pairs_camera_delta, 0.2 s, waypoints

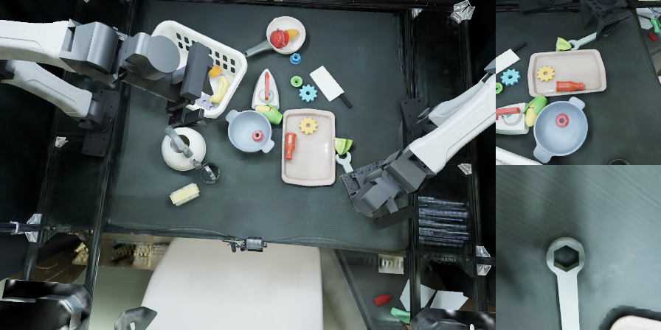R 287 27 898, -4 23 97, -94 33 -11, 74. L -92 -121 721, 74 24 63, -14 97 -21, 73. Camera 937, -1 -20 -98

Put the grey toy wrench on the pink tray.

R: position x=+11 y=-5 z=+10 rotation rx=+2.1 ry=+2.4 rz=-2.5
